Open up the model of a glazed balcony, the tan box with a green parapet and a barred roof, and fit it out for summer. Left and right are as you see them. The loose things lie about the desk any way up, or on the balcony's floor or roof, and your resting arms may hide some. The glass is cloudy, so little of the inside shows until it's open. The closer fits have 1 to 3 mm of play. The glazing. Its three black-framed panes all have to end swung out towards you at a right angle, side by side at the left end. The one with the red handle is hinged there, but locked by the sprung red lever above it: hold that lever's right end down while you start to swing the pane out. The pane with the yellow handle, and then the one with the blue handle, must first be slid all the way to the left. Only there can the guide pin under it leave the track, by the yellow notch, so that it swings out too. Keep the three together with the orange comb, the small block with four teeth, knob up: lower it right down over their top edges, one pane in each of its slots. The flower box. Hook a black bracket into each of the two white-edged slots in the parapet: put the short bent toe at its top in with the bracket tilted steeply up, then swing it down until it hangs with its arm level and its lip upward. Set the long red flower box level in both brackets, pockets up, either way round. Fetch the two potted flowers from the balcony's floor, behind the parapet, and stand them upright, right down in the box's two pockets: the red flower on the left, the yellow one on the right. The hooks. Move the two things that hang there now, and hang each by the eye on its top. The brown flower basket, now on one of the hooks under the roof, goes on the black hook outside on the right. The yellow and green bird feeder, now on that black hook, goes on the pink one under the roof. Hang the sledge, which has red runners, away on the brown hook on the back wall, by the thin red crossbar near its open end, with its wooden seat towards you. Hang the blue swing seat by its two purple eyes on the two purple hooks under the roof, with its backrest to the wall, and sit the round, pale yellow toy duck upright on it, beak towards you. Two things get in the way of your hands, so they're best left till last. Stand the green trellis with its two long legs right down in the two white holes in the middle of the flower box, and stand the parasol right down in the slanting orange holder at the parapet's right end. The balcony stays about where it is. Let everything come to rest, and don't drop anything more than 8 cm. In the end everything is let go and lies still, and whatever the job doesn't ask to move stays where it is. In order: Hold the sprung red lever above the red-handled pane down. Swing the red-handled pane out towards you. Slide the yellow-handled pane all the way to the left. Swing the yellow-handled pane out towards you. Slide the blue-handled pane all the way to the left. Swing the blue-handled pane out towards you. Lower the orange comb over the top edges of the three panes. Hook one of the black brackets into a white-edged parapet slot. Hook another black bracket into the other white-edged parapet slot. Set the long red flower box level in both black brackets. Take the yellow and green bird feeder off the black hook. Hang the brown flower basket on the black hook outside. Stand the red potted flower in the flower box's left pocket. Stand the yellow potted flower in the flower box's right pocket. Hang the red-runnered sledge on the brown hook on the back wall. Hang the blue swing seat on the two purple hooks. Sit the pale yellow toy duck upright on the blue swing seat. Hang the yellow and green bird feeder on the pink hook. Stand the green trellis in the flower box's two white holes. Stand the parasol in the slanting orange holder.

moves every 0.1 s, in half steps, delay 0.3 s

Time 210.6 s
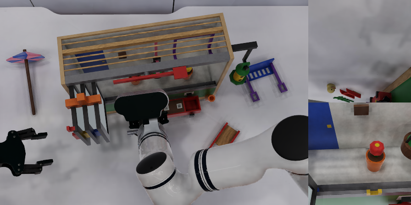C572 R497704310490582556598500518014e549606270 L446683282583550523468510594054e400596250

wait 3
R500496496
R503492494
R503486494
R505482494
R513478491504500502500
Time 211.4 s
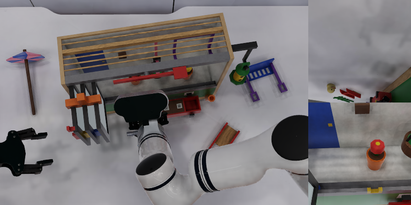C572 R497703309489582556598500518016e549606270 L446683282583550523468510594054e400596250

R523474493506498503500
R550478504512494503500
R569482516518494504500
R559490515514496504500
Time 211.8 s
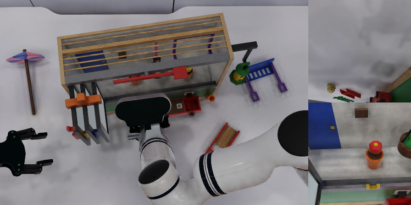C572 R498700307488581557598501519016e551604272 L446683282583550523468510594054e400596250

R553490512513496506513
R563488511517494506513
R579486513520494504509
R549490510512496503500
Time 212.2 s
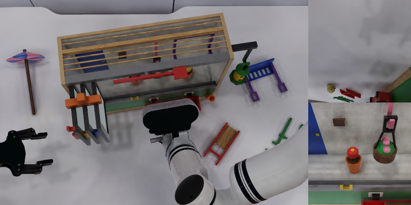C572 R508696308483575564597502524018e562604273 L446683282583550523468510594054e400596250

R551490510512496503511
R562488507515492506511
R582488507517494506507
R557490508514498504500
